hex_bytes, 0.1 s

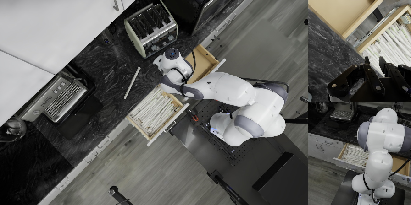R 69 1182 251, -5 98 -17, 4 -17 -99, 27. Camera 1239, 0 100 9, 100 0 0

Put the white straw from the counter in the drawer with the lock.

7537F07F082B81E724AFF
